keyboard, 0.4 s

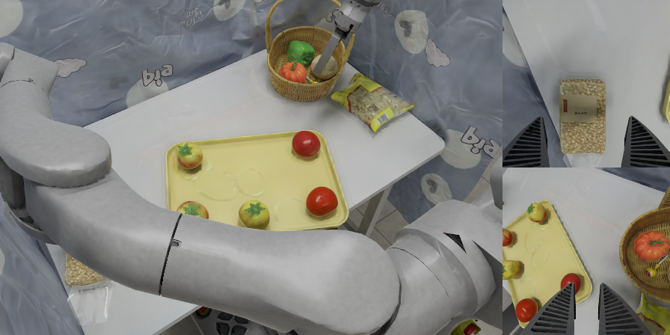R 172 693 836, -34 93 -13, 36 25 90, 37. L -355 807 457, 3 100 -5, 97 -1 25, 119. Camera 906, 0 80 60, 100 0 0

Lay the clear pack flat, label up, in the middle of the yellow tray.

R> r1 w1 L> f11 s12 k1
